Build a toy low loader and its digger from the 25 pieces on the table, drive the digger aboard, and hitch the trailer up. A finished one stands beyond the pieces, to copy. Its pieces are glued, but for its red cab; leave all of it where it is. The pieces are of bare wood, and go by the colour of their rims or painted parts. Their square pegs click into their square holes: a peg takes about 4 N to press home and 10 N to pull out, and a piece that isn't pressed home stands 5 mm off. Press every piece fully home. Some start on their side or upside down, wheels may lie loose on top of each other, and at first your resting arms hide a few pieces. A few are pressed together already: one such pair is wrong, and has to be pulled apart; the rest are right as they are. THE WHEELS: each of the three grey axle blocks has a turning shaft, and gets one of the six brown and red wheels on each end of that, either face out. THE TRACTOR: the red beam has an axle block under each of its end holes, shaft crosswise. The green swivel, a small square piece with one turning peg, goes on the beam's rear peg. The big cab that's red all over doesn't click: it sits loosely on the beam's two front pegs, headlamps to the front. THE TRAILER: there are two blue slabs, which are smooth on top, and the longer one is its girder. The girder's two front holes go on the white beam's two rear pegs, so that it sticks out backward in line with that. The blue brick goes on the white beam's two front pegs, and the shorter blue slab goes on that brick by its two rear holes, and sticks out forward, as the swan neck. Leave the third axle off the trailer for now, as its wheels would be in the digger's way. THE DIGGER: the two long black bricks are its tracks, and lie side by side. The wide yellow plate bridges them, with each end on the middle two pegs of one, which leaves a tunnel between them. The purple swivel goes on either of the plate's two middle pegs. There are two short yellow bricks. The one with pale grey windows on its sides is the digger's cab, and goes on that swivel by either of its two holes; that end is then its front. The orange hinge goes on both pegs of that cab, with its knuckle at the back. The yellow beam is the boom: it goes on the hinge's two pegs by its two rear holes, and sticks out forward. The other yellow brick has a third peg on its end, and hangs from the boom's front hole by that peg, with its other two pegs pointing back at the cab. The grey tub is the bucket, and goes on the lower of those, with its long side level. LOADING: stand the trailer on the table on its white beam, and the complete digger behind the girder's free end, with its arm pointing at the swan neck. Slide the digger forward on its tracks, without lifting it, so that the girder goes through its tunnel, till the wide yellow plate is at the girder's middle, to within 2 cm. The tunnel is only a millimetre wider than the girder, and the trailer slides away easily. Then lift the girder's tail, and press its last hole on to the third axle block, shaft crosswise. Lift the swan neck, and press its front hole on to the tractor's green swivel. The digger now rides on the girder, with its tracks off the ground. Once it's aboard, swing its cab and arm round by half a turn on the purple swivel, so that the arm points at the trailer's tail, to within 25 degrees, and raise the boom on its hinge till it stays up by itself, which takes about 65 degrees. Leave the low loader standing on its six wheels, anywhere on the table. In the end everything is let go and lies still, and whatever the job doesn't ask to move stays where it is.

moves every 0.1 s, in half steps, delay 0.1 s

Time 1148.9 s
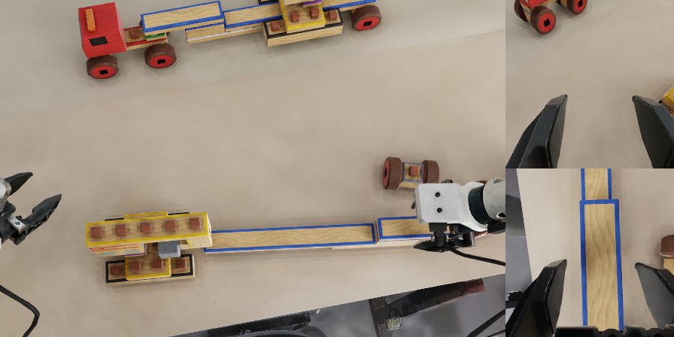C572 R560717301450587498497501600055e581658261 L430706314551551570581499442049e426667242

R496510498502498500460
R498506500502498500460
R498502500500498500460
R500502498500498500470
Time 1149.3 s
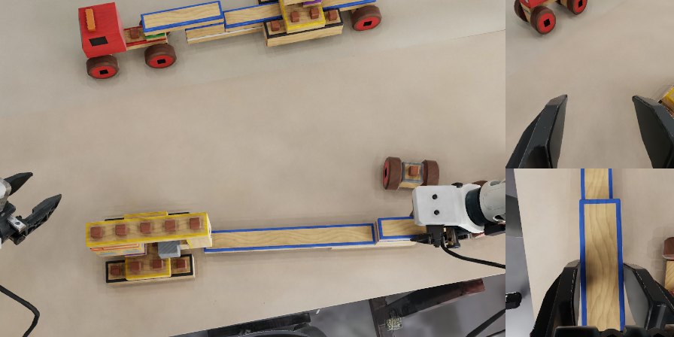C572 R559718301450586498497500600031e581658262 L430706314551551570581499442049e426667242

R500502498500498500470
R498502500500500500470
hold
hold
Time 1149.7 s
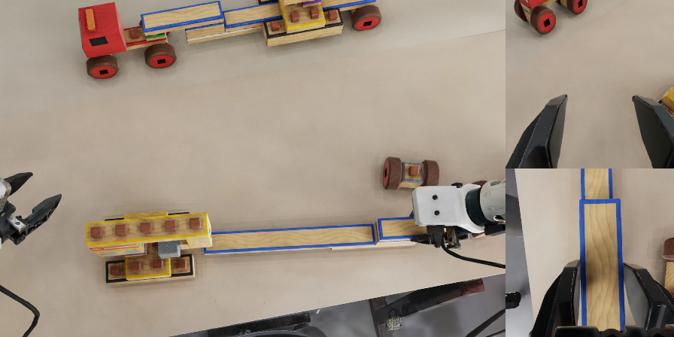C572 R559718301450586498496500600031e581658262 L430706314551551570581499442049e426667242

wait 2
R503474510500510500490 L498498484501512508480
R507446523500520502490 L495494469504522517480
R507440525502520504490 L494494467504522519489
R508440537501528506490 L494496465505524523500
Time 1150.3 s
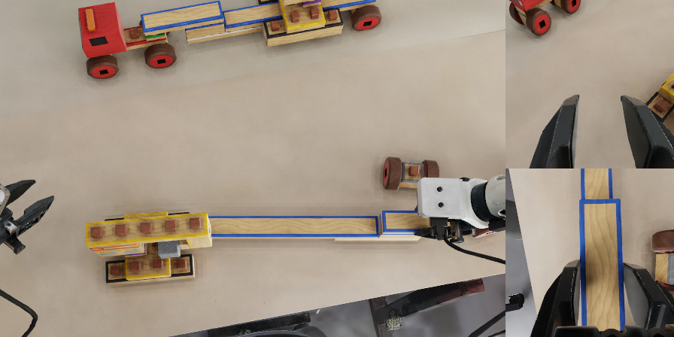C572 R561712304450587503506500600031e581656260 L430704311553553566576506435030e426666241

R513438546501534506490 L495496459505530525500
R512450540504528504490 L495498469504524519500
R514448540504532504490 L497498470504524521500
R515440544503536506490 L496498465505526523500
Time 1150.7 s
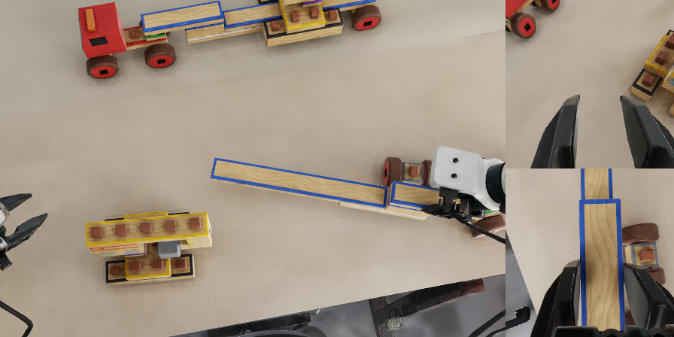C572 R563705310450586510522502597031e581654260 L429703306556557560564517425030e426664239

R512448540505528507490 L499500470504522519500
R514446540503530506490 L501500472504524519500
R513440546503534506490 L500500468505526525500
R507446541506528505490 L497502473504520519500
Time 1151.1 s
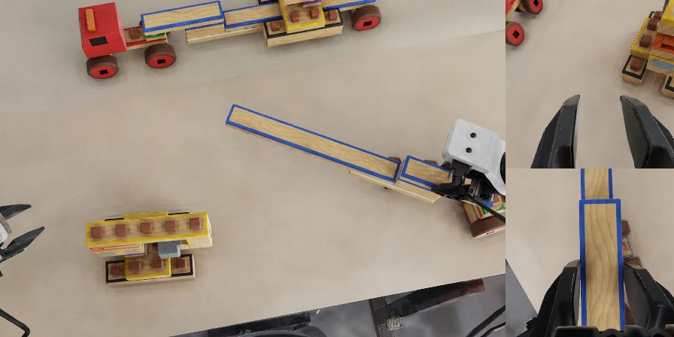C572 R565697317451585521542502591031e580653261 L429702300557563554549527417030e426663237

R511446542506530505490 L501502472504524521500
R513440546503534506490 L505500470503528523500
R510448539506526505490 L503502476502522518500
R508468521504514504490 L505504474502524520500
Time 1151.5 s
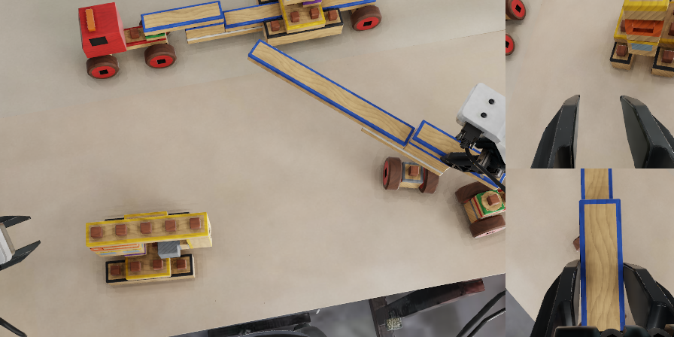C572 R568689324455584530558502581031e579651263 L429701296556568548532535412030e426661236

R501482506 L507504473503528523500
R497484506 L510502469507534529500
R493486505 L512502469507536529500
R493486505506498501490 L513502471507536529500
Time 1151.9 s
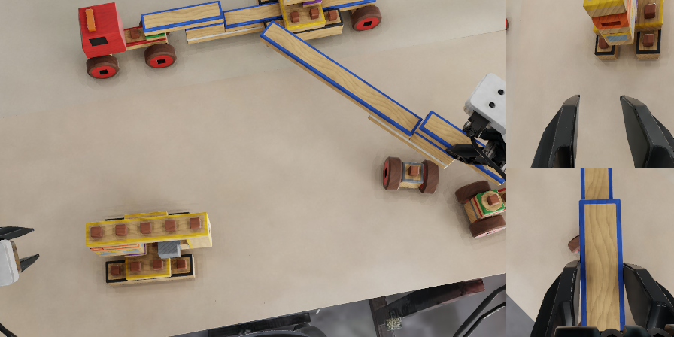C572 R569689324455584531560503580031e578651264 L430701292553575540510541409030e427659235

R493486505506498501490 L515502474507536529500
R493486505506498503490 L517502476507536529500
R497486506506498503490 L519502478507538529500
R497486506506498503490 L518502480507538529500
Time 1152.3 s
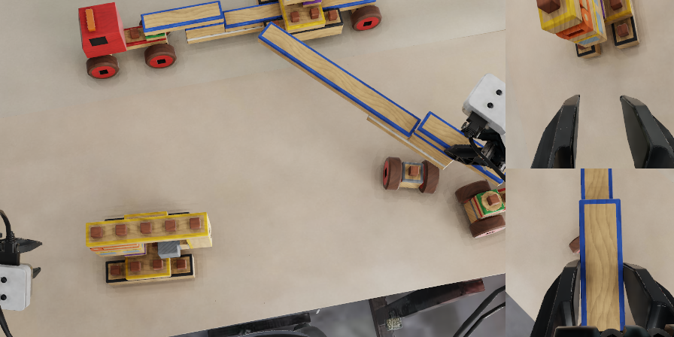C572 R568689324455584530560503580031e578651263 L433701287547582532483544412030e427656233

R497486506506498501490 L518502480509536529500
R495488506 L518504480509536531500
R495488506 L520506480507536531500
R495488506 L520506482507538529500
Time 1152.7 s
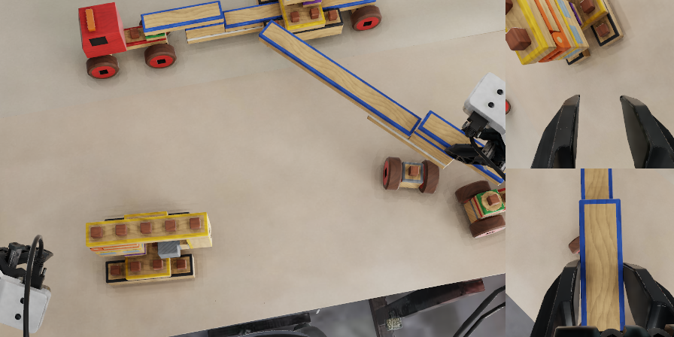C572 R568689324455584530560503580031e578651263 L435701284537589528456543421030e429653231

R497486506 L520506482507536529500
R497486506 L520508482507536529500
R497486506 L522510482505536529500
R495488506 L524512487505536529500
